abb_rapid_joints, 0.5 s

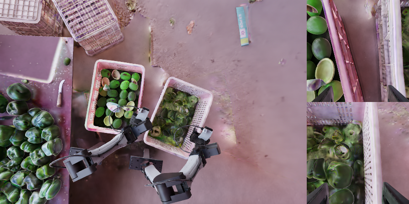R joints -60 104 54 -12 -27 -39, 265 -496 392, 61 -14 -78, -23 -97 -1, 58. L joints -53 112 66 -17 -23 -33, 316 -118 387, 56 -11 -82, -23 -97 -3, 57. Camera 327 -151 1360, 8 -3 -100, 15 -99 4
T_ROB_R: MoveAbsJ [-59.7,103.8,54.4,-11.7,-27.2,-39.0], vmax, fine, tool0;
T_ROB_R: g_MoveTo 57.9;
T_ROB_L: MoveAbsJ [-52.6,111.8,66.5,-17.0,-22.7,-33.2], vmax, fine, tool0;
T_ROB_L: g_MoveTo 56.9;

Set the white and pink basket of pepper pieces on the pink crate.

T_ROB_R: MoveAbsJ [-62.1,112.8,56.8,-4.8,-29.9,-41.2], vmax, fine, tool0;
T_ROB_R: g_MoveTo 57.3;
T_ROB_L: MoveAbsJ [-57.8,123.6,77.8,-11.5,-29.2,-36.0], vmax, fine, tool0;
T_ROB_L: g_MoveTo 57.0;
